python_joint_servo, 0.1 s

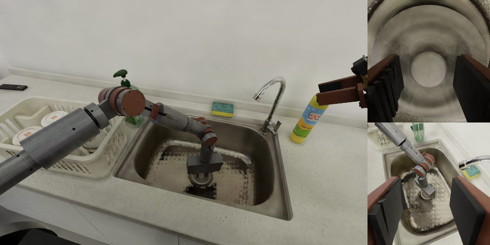R joints -25 56 88 -117 91 108 7, 524 -189 334, 28 77 -57, 94 -34 0, 37. L joints -6 103 67 -51 38 -45 105, 602 52 -202, 12 5 -99, 36 -93 0, 37. Torso joints 436. Base. Head 15 42. Camera 148 22 536, 71 19 -67, 25 -97 0
right.servo_j([-0.436, 0.981, 1.534, -2.037, 1.586, 1.880, 0.118])
right.gripper.move(0.037)
left.servo_j([-0.098, 1.798, 1.171, -0.890, 0.659, -0.788, 1.835])
left.gripper.move(0.037)
torso.move(0.436)
base.move(0.000, 0.000, 0.000)
head.move(0.260, 0.732)

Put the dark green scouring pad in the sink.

right.gripper.move(0.036)
left.gripper.move(0.044)
head.move(0.259, 0.729)
